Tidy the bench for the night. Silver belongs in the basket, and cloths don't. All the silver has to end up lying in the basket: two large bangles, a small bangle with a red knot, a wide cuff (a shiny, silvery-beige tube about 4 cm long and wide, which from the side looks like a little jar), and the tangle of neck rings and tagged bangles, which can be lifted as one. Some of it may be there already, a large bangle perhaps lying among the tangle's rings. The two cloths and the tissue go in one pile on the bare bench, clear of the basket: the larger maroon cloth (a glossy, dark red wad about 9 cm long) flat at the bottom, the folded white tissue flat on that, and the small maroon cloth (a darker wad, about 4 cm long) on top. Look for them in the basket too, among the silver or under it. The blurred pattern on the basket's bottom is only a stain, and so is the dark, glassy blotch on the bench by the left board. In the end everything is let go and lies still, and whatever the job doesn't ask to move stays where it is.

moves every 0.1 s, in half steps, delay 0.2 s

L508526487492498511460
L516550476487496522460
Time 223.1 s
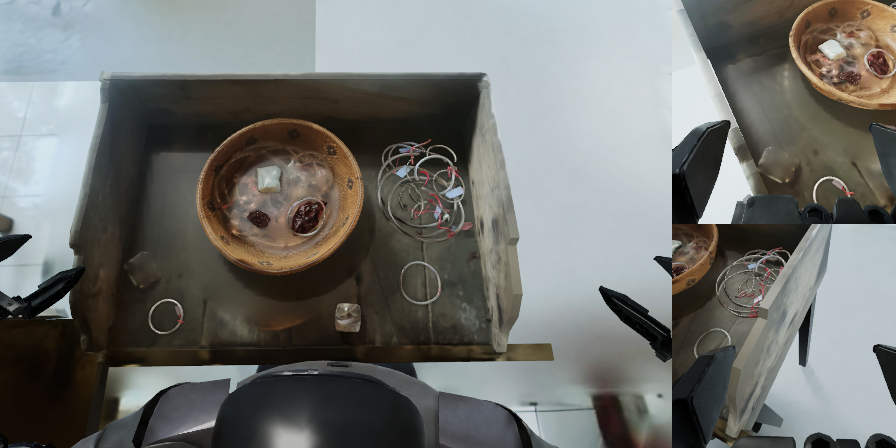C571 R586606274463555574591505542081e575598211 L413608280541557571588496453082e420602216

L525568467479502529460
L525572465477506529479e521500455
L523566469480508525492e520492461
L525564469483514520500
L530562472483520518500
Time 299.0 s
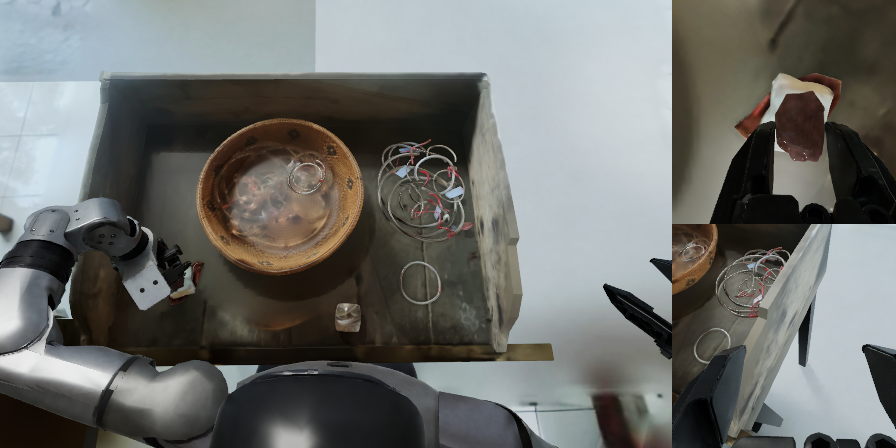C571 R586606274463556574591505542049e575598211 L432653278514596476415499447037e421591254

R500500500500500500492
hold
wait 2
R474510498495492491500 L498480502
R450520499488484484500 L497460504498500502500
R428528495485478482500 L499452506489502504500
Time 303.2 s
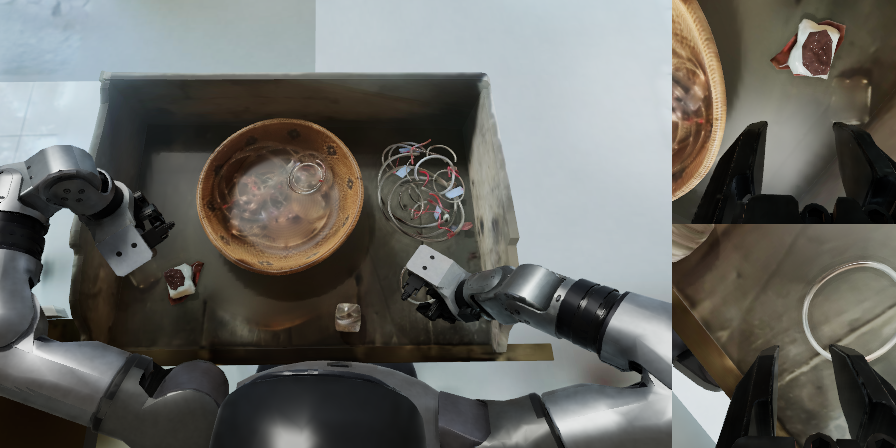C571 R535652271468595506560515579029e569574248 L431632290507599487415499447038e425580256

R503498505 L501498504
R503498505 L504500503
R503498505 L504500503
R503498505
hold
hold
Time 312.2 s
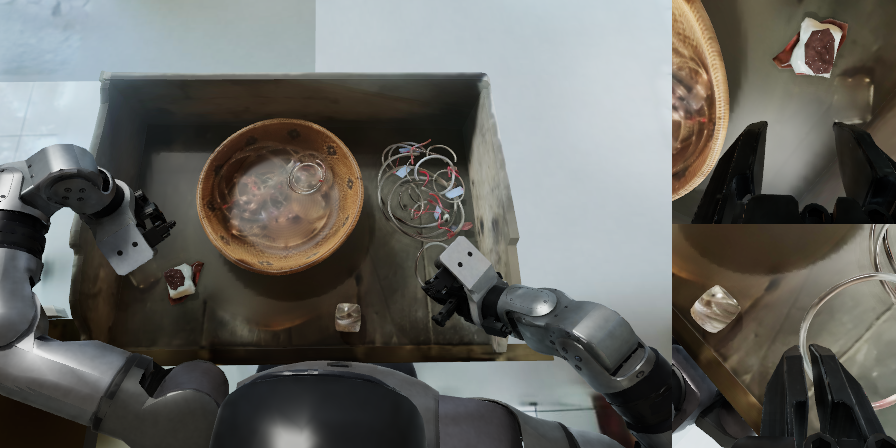C571 R531635275449580532569516571005e579590228 L431632290507599488415500447038e425580256

R487510506493492503496e502522531
R485508506493488503496e499520534
R485510504492486501496e498516538
R483510504492486499496e496512540
R483510504493486495496e496510542
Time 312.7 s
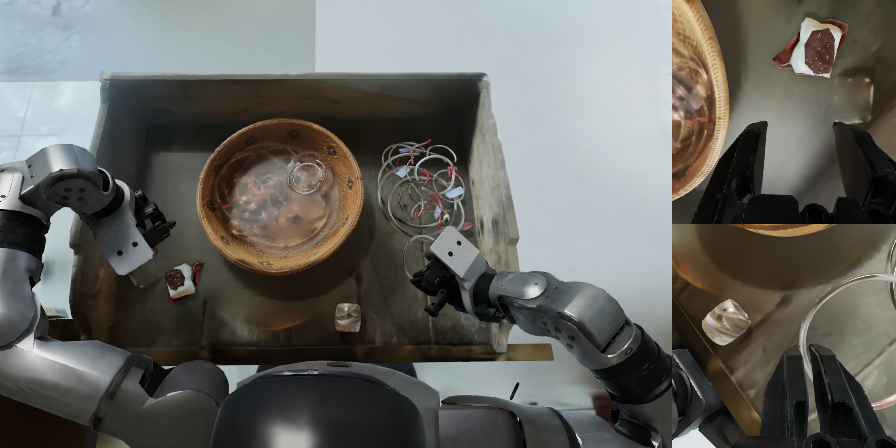C571 R527635277443578526561520576005e579595235 L431632290507599488415500447038e425580256

R485510504493484493496e494506544
R488510500493484493496e492502541
R490508501493484491496e492496537
R491506503496486489496e490494537
R493506503496486487496e488490537
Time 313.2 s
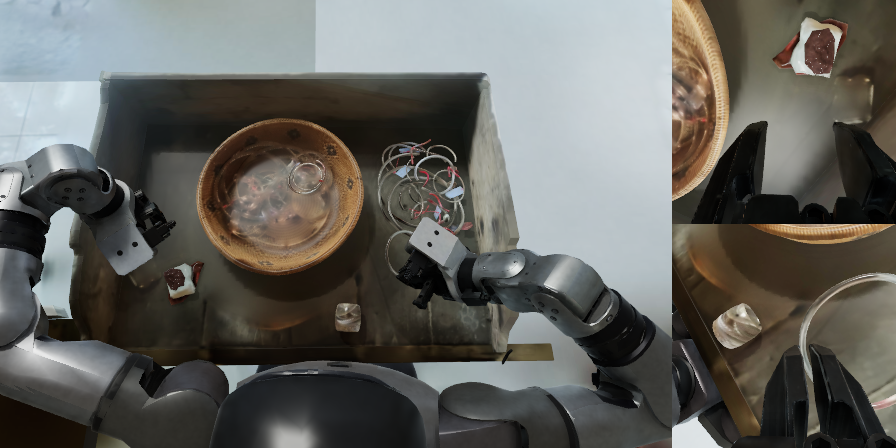C571 R522636278442580516551520584005e577597245 L431632290507599488415500447038e425580256

R498508502496486487496e489490533
R499506504498488488496e490488529
R501504504500490488496e490488527
R503502507500492488496e491486523
R505500507500494488496e491486521
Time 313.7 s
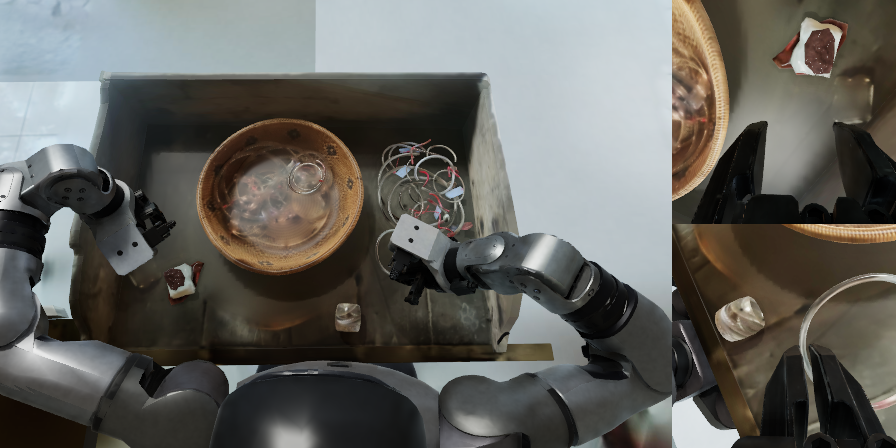C571 R520636279447584508542518589005e575595252 L431632290507599488415500447038e425580256

R505500507499496490496e491488517
R505500505501496492496e494492511
R503500507503498494496e497494508
R503498507e497496504
R503498509
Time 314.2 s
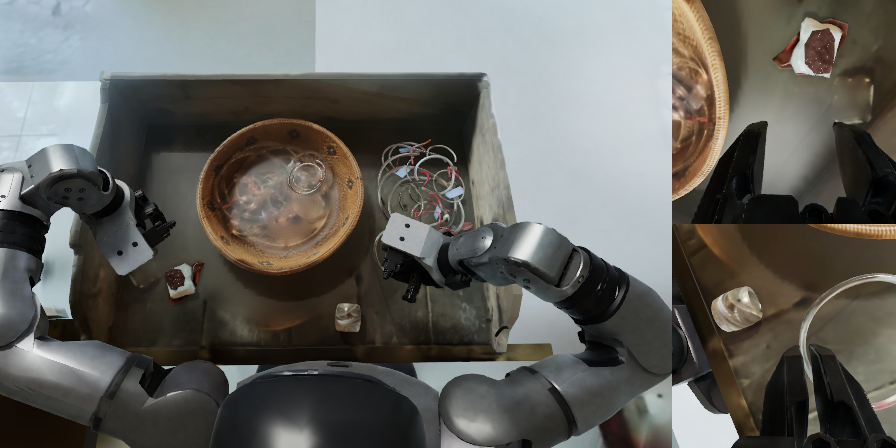C571 R520636279452588505538516591005e574593256 L431632290507599488415500447038e425580256

R503498509
R503498509
R503496509
R503496507
R501496506
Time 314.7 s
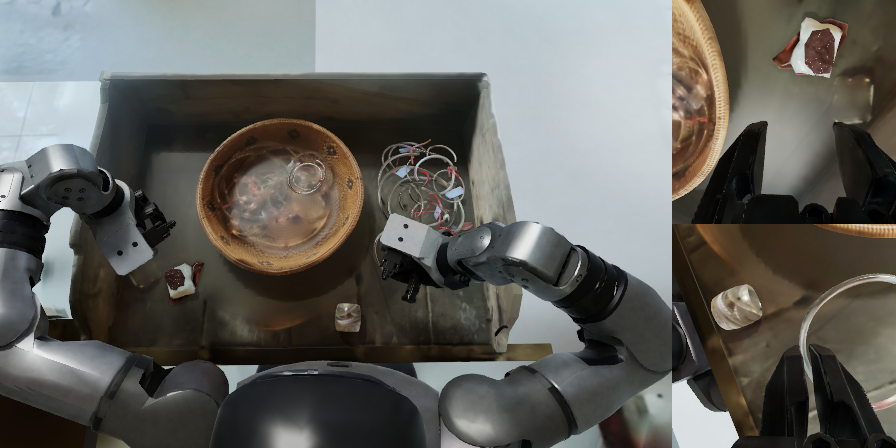C571 R520636279452588505538516591005e573593256 L431632290507599488415500447038e425580256

R501496506
R503496509
R501496506
R501496506
R503496507
R503496507
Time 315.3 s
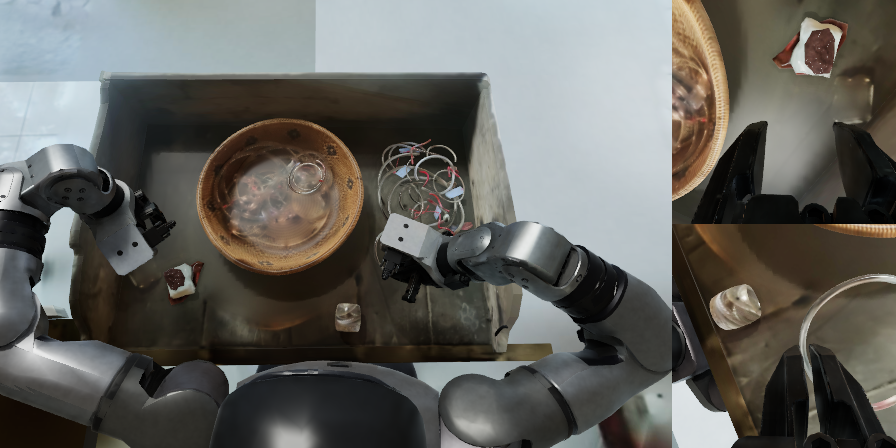C571 R520636279453588505538515591005e573593256 L431632290507599488415500447038e425580256

R501496506
R501496508
R503496509
R501496506
R501496506
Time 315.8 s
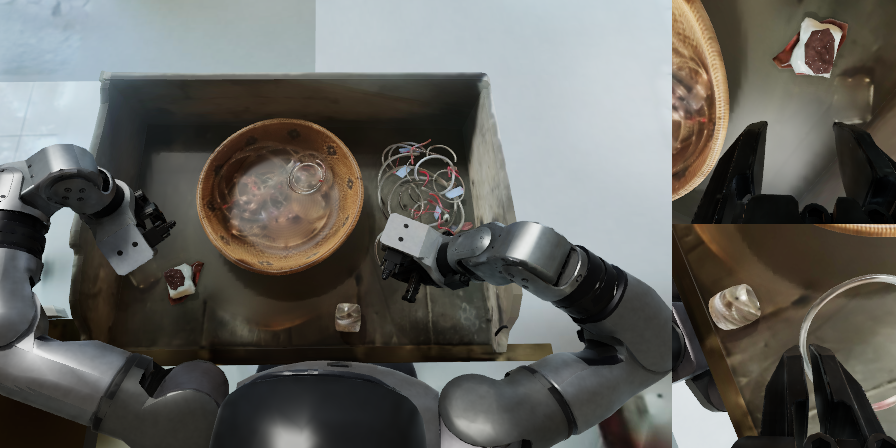C571 R520636279453588505538515591005e574593256 L431632290507599488415500447038e425580256

R503496509
R503496507
R503496507
R501496508
R501496508
R503496509
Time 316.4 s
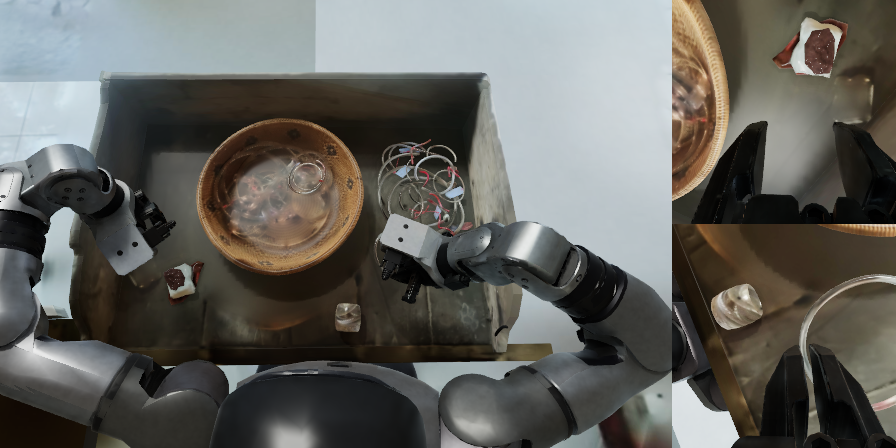C571 R520636279453588504538516591005e573593256 L431632290507599488415500447038e425580256

R503496509
R503496509
R503496509
R503496509
R474494522505498505496
R448492535508494511496
R448494535508494511496
R450496537505498509496
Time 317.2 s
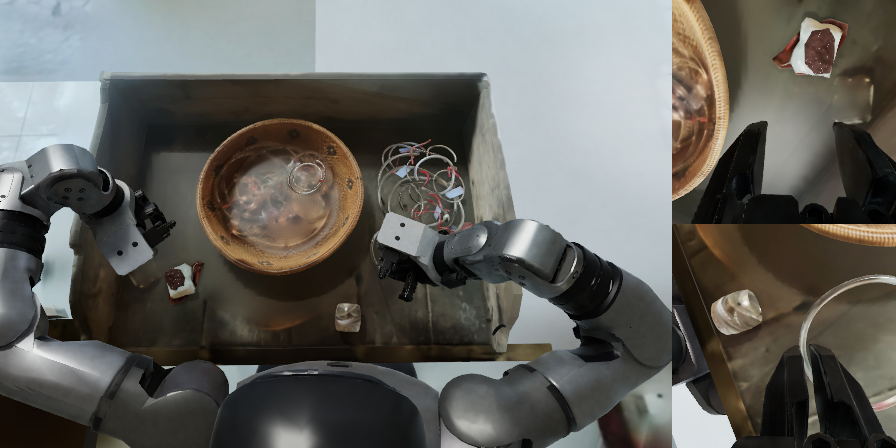C571 R515636281449586505535515592005e571594259 L431632290507599488415500447038e425580256

R441494544505500509496e463498547
R432492547505500509496e454496552
R434496547
R429496542498502502496
R431494544
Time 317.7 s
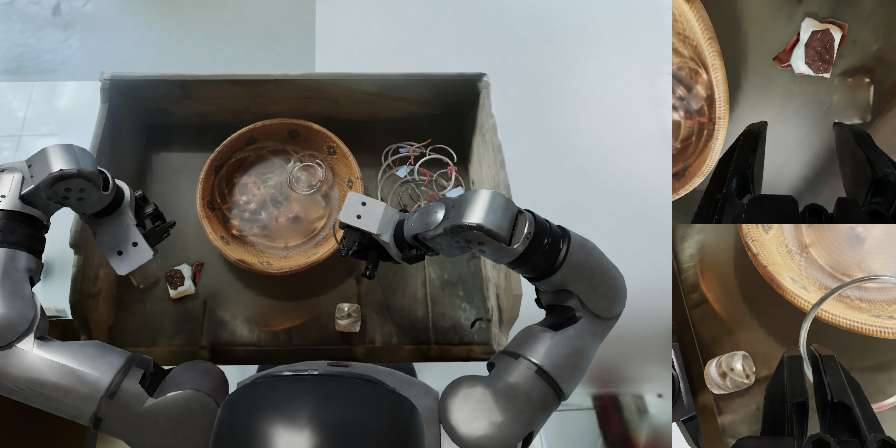C571 R503635288444583504531516594005e563596269 L431632290507599488415500447038e425580256

R434502547498506498496
R436510547501508494496
R438512547505510493496
R455534542504512486496
R473550534503512482496
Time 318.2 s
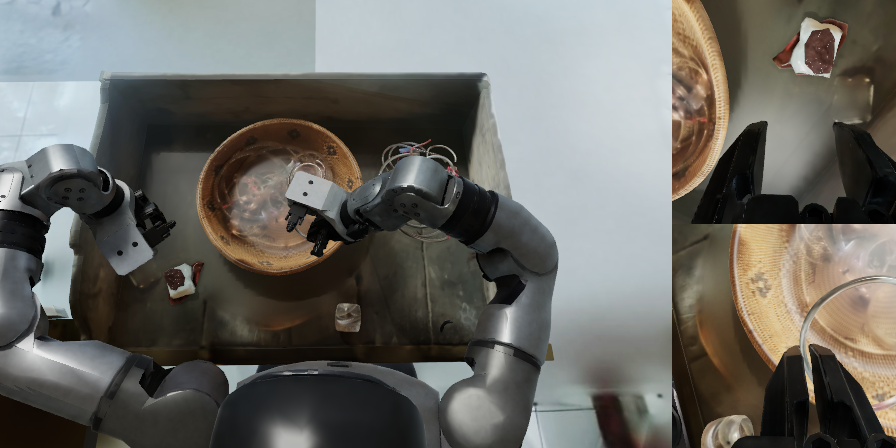C571 R485638295445584501532519593005e547598279 L431632290507599488415500447038e425580256

R483556530503510480496
R490532525506508487496
R495524521505506491496
R497520518505504493496
R496524514503502492496
